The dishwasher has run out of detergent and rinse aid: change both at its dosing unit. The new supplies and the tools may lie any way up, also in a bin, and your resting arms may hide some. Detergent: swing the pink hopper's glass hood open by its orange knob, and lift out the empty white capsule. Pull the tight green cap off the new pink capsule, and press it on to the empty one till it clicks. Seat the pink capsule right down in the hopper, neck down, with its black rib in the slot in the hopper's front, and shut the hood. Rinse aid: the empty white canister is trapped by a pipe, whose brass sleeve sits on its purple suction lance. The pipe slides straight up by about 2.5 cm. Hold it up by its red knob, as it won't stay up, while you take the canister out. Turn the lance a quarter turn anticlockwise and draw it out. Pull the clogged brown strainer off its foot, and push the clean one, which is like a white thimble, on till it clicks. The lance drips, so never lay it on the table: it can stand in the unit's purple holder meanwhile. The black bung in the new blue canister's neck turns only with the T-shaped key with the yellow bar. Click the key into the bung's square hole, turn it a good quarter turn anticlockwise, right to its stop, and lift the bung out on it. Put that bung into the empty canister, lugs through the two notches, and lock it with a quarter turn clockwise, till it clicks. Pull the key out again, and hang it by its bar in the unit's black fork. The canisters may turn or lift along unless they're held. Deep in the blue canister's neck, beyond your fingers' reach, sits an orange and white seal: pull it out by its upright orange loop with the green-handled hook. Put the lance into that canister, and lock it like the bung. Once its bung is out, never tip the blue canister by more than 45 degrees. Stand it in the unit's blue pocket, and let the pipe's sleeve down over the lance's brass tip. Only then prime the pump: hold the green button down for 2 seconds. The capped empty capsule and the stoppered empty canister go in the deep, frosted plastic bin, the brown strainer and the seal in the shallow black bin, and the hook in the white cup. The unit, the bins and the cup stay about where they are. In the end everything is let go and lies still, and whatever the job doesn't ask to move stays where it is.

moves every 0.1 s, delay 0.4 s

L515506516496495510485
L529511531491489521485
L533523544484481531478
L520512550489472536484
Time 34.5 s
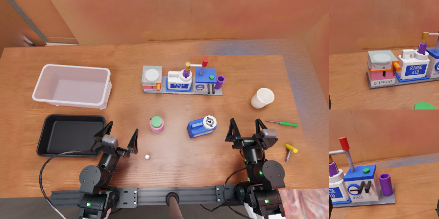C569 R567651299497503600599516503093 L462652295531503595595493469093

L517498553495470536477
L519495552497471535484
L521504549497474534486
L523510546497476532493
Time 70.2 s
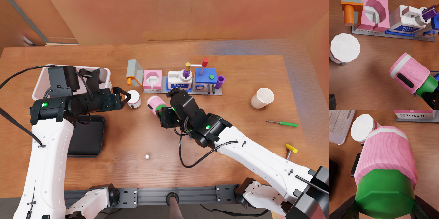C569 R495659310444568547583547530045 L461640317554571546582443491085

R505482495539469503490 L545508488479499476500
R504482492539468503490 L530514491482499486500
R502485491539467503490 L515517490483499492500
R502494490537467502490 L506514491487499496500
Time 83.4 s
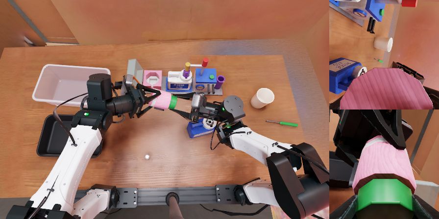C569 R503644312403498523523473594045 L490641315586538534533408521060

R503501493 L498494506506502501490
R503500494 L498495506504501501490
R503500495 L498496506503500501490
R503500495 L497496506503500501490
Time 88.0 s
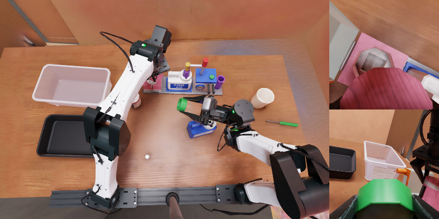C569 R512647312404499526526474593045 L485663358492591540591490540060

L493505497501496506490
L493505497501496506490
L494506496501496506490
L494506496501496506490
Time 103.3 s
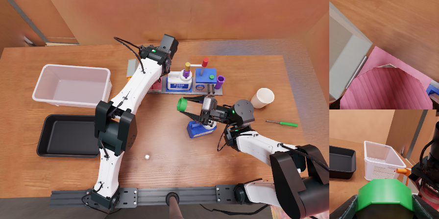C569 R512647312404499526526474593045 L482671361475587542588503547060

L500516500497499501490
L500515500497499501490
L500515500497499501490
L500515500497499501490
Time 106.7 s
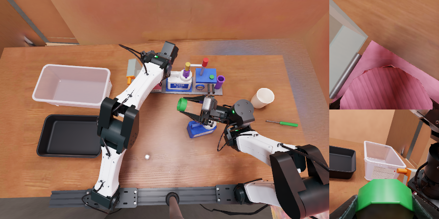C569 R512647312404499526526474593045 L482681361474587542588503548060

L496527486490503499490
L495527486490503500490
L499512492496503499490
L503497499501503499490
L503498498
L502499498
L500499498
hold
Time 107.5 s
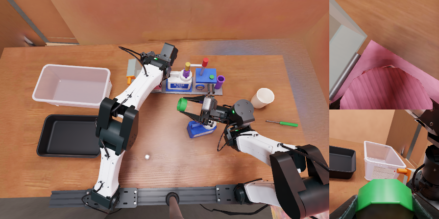C569 R512647312404499526526474593045 L482681361474586543588502548060

L500499498
L500499498
L500499498
L501499498
L502499498
L502499498
L502499498
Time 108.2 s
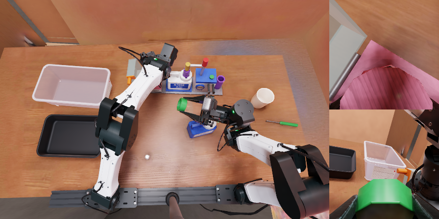C569 R512647312404499526526474593045 L482681361475586544588502547060

L502499498
L502499498
L501499498
L501499498
L501499498
L502499498
L502499498
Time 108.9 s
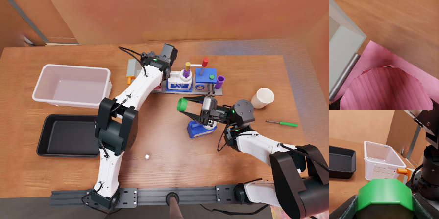C569 R512647312404499526526474593045 L482681361475586544589502546060

L501499499
L501499499
L501499499
L502499498
L502499498
L502499498
L501499499
R522500509500507500490 L501499499499500499514
R543500517500514500490 L501499499499500499513
R559500523500519500490 L502498499499500499512
R561500522500520500490 L499497499
R562501522499520500490 L498497500
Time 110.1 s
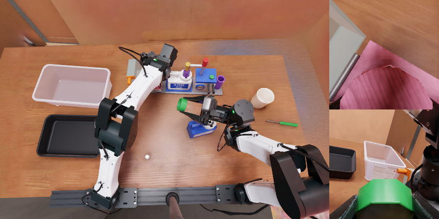C569 R512647312404499527526474593045 L482681361475586545589502546060

R561501521499520501490 L498497500
R540501512499512501490 L502480495502499501500
R517502504499505501490 L506464490504499501500
R503504499 L504450482505500498500
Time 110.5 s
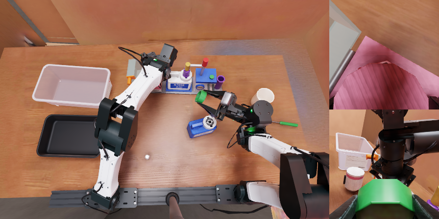C569 R532647320412499548546473585045 L483682361478587544589501545072

R502504499 L504441477508502496500
R502505499 L492436470512504494491
R502505500 L482436467514505493491
R502505500 L470450465519509489485
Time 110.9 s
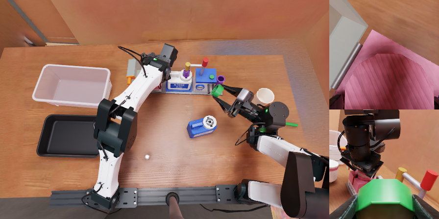C569 R544646325419498559557473577045 L483679358477588542590502544072

R502505500 L461465465523513485489
R502505500 L447498464523516485485
R502505500 L445523466523519485489
R502505500 L455535467519521487493
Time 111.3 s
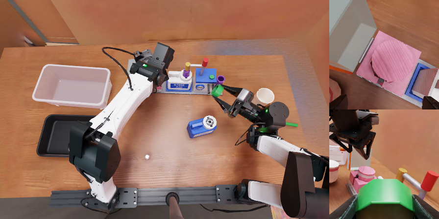C569 R544646324419498559557473577045 L482658349489582557592487537061

R501504500 L466535469515523488500
R501503501 L492525489509520491500
R501503501 L511518507504515494500
R501503501 L517512511500511497500
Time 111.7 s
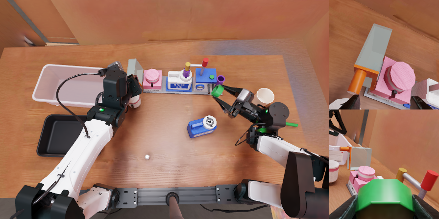C569 R544646324419498559557473577045 L462653339510555583589458517043

R500503501 L510512506497505498500
R500503501 L505503504
R500502501 L503501505
R500502500 L502501505
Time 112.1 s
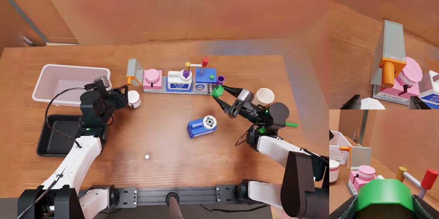C569 R544646324419498559558474577045 L455660336527542586586449498042

R500502500 L502501505
R500502500 L502501505
R500502500 L501501505
R500502500 L501501505
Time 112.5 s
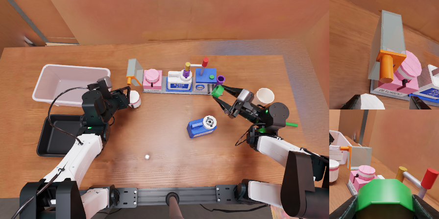C569 R544646324419498559558474577045 L457662336530543585585448496042

R500502501 L501501505
R500502501 L501501505
L501501505
L501500505
L501498505
L500495505
L500495504
L500496503
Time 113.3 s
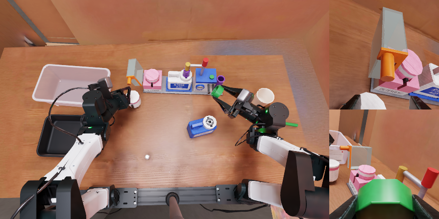C569 R544647324419498559558474578045 L457663336530544584585447497042

L499497502
L499497502
L499497503
L499496503
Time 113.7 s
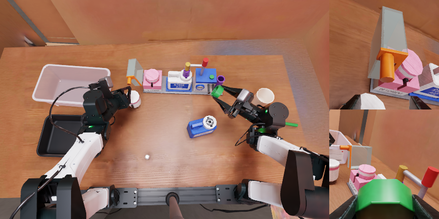C569 R544647324419498559558474578045 L457663337531544584585447496042

L499497502
L499497502
L499496503
L499497502
L499498509501498499500
L500499516502497499500
L501502521502497499500
L501503521501496498500
L501504519500496498500
L501504518500496499500
L500503516500496499500
L498502514500496499500
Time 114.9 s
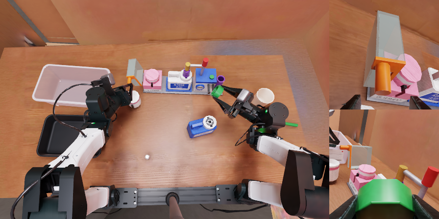C569 R544647324419498559558474578045 L459664341532542585585447494042

L497500509500496499500
L496499506500496500500
L498499503500498500500
L500501501500499500500
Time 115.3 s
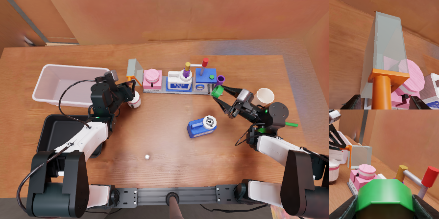C569 R544647324419498559558474578045 L461666346532542585584447494042

hold
L499501501
L498502501
L497502501
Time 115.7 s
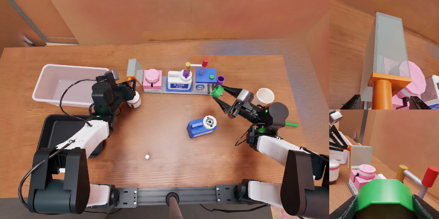C569 R544647324419498559558474578045 L461666347532542585584447494042

L497502501
L497502501
L497502501
L497502501
L498502501
L498501501
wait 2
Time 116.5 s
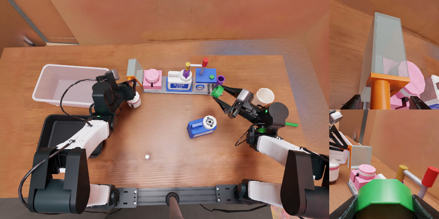C569 R544647324419498559558474578045 L461666347532542585584447494042

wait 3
L499500500500499500475
L499500500500500500475
L499500500500500500489
hold
hold
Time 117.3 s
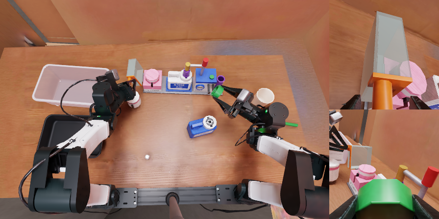C569 R544647324419498559558474578045 L461667347532542585584447495035

hold
L509491499501499511500
L517483499502497522500
L525481499503498531500
L526478502507499535500
L525484502507499537500
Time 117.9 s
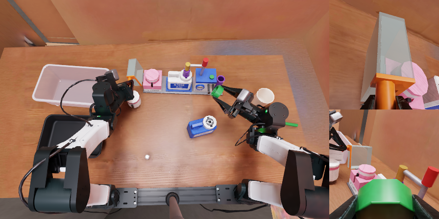C569 R544647324419498559558474578045 L461667347530543585585448496017

L523489501506498538500
L520495502506497539500
L518502502505496539500
L515508502504495540500
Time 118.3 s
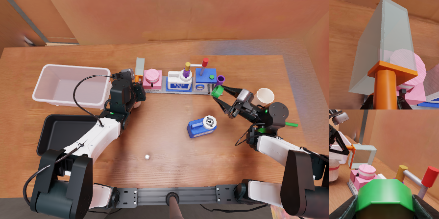C569 R544647324419498559558474578045 L471667346518551584596473496017

L513510502504495540500
L509513502504495538500
L506513501504495536500
L501512500503495532500
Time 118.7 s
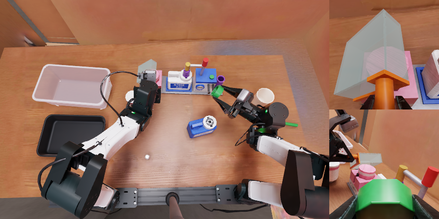C569 R544647324419498559558474578045 L482667346501551586599509493017

L498510500503496528500
L495503500502496519500
L493498500501496513500
L495496500501498507500
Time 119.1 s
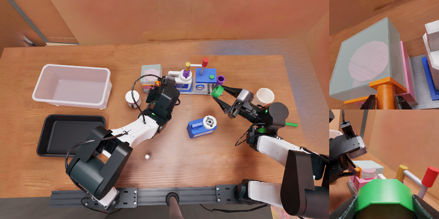C569 R544647324419498559558474578045 L489674346484545588590543494017

L498497500500500504500
L497497500500500504500
L497497500500499503500
L497497500
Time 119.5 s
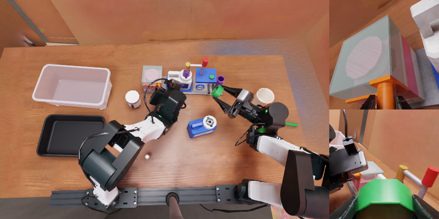C569 R544647324419498559558474578045 L490677346477541588582558495017

L497497500
L497497500
L497497500
L497497500
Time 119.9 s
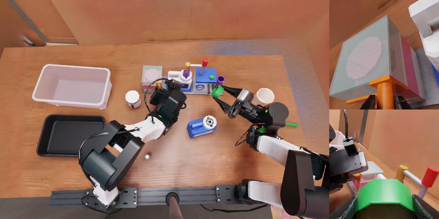C569 R544647324419498559558474578045 L490677346476541588581559494017

L498497500
L497497500
L498497500
L498497500
L497497500
L498497500
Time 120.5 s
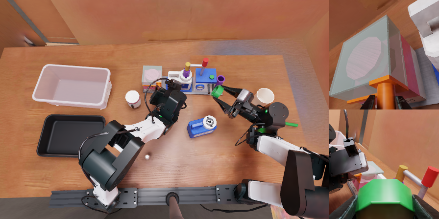C569 R544647324419498559558474578045 L490677346476541588580560494017

L498497500
L498497500
L497497500
L498497500
L498498500
L498498500
L498498500
L498498500
L498498500
L498498500
L498498500
hold
L499499500501500500524
L499499500501500500524
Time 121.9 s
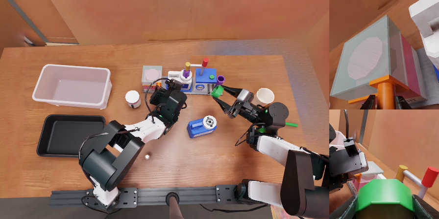C569 R544647324419498559558474578045 L490677346475540588580560495017

L501500500500501499512
L503501500
L504502500499502498500
L504502500499503498500
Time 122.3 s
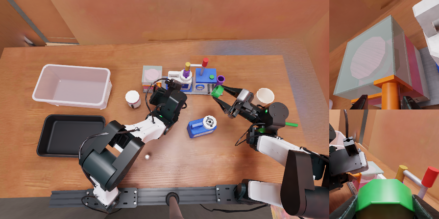C569 R544647324419498559558474578045 L489676346474539588579561496035

L505495484499501498500
L505489468498500498500
L494473467495498488512
L482460474492495478512
L470468481487492467521
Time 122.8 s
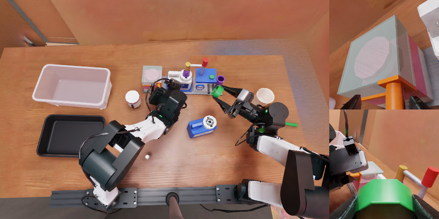C569 R544647324419498559558474578045 L488676345472539588578562497041

L469482487483491460516
L471501488480491456523
L475513486478492455516
L480516487479493457509
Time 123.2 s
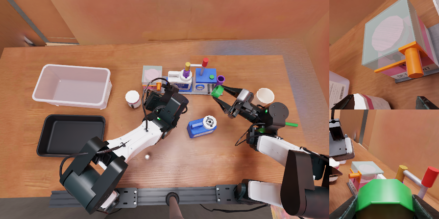C569 R544647324419498559558474578045 L483668335469549581579561493057

L485513489481495459500
L500515500488498468500
L512519509495502476500
L519516508497504484500
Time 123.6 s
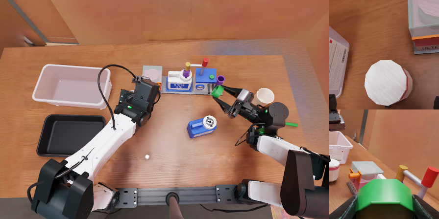C569 R544647324419498559558474578045 L464668330475575562595532499084

L518515502496504488500
L512509499497502491500
L510505499498501492500
L509505499498501492500
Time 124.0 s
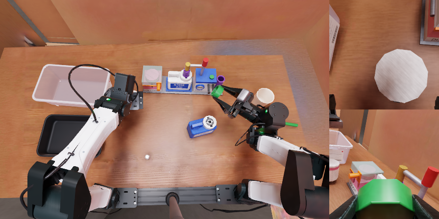C569 R544647324419498559558474578045 L459672330490585552600509503085

L509505500498501493500
L508505500498501493500
L508505500498501493500
L508505500498501493500
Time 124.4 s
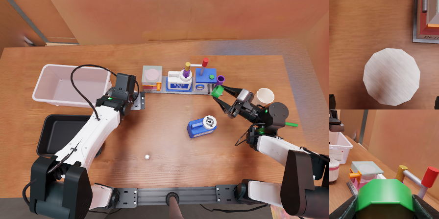C569 R544647324419498559558474578045 L460674331494586551600506502085

L508505500498501493500
L508505500499501493500
L508503500499501494500
L507502499499501496500
L505502499499501496500
L504502499499501497500
L504502499499501497500
L504502499
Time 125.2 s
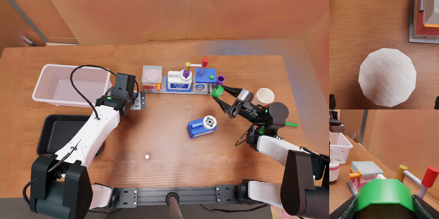C569 R544647324419498559558474578045 L461674331497587550600503501085

L504502499
L504502499
L503502499
L503502499
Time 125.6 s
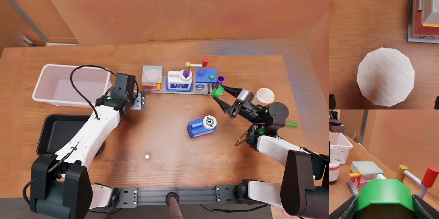C569 R544647324419498559558474578045 L461674331497587550600502501085

L503502499
L502502499
L502502499
L502502499
L501510501498504498500
L499518503498508498500
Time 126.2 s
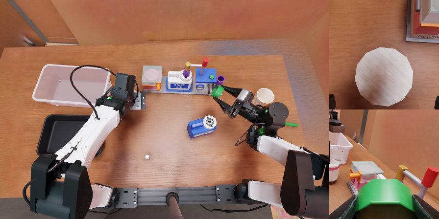C569 R544647324419498559558474578045 L462674331498587550600502501085

L499523505497510498500
L501525502496511500500
L503526500496509500500
L504523501497507500500
L502521499497505500500
L502520498497504500500
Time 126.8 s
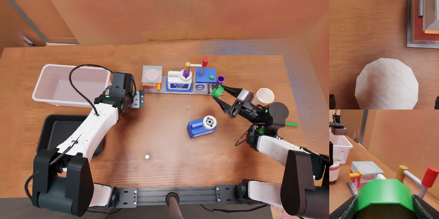C569 R544647324419498559558474578045 L461678334502587550600499498085

L501515496498503501500
L501511494498503501500
L500506495499503501500
L499503497499503502500
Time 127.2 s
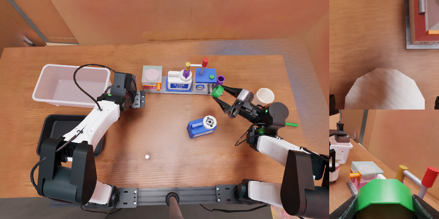C569 R544647324419498559558474578045 L461683336505587549600498493085

L499503497499502502500
L499503497
L499504497
L500503497
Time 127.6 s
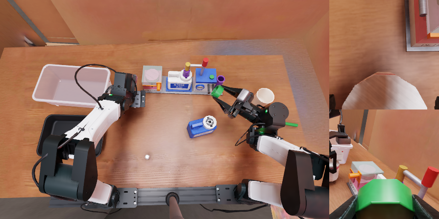C569 R544647324419498559558474578045 L462684337505587549600498492085

L500504497
L500503497
L500504497
L500503497
L500503497
L500503497
L500503497
L500503497
L500503497
L500503497
L500503497
L500503497
L500503497
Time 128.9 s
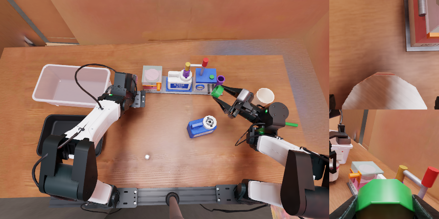C569 R544647324419498559558474578045 L462684337505587549600499491085

L500503497
L500503497
L500503497
L500502498
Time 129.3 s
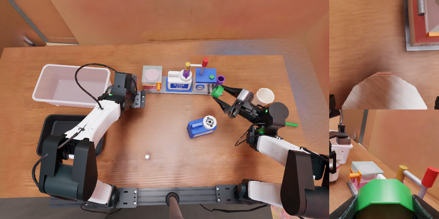C569 R544647324419498559558474578045 L462684337505587549600500491085

L500502498
L500502498
L500502498
hold
R479499491500493500490 L500501499500500500460
R457499483500486500490 L500501499500500500460
R442498476501481500490 L500500500500500500460
R440497475501480500490 L500500500500500500460
R441496476501481500490 L500500500500500500460
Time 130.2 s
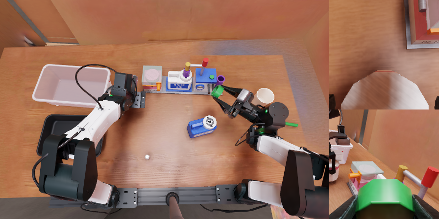C569 R544647324419498559557474578045 L461684337505587549600500491075

R442496479501481500490 L500500500500500500460
R452496488500488500490 L501483502501500499490
R462495498500495500490 L502466503503500498490
R480496504 L506453502502499491490
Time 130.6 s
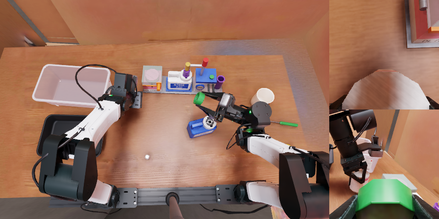C569 R525647316408498539538474589045 L461684337505587549600500491059

R492498507 L511443504504498485490
R499502507500503499490 L517435503504496473490
R499502505 L522435497502495464490
R499501504 L527438492499494458490
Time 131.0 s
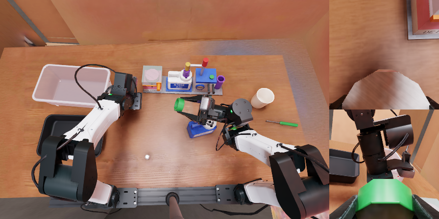C569 R508644311403497522522473594045 L461684333504590543600500490059

R500501504 L531438490497495454490
R500501504 L534434489497495452490
R500500504 L534430488497495451490
R500501504 L535427485497495451490
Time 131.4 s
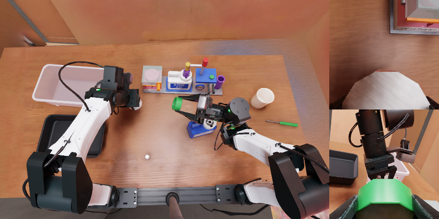C569 R507644311403497523523474594045 L463672330522590539598478496059

R500501504 L534426482496496451490
R500501504 L534431479494497452490
R500501504 L533440476492498454490
R500501504 L535460477491499466490
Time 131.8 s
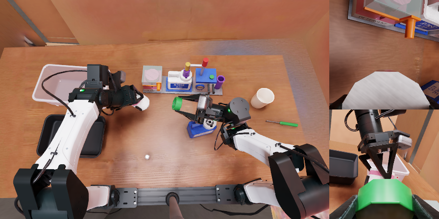C569 R507644311403498523523473594045 L470660325554576535580440507059

R500501503 L535476479490500476490
R500500502 L526485484492501486490
L515489488493501491490
L506487493497501494490
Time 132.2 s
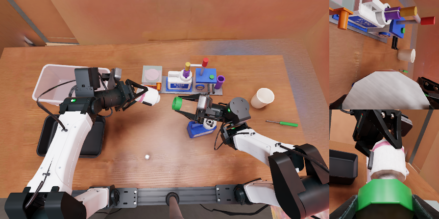C569 R507644312403498524523473593045 L479643322579548539548413511059

L505486494500502495490
L505486494502502496490
L505486495502502496490
L505486495502502496490
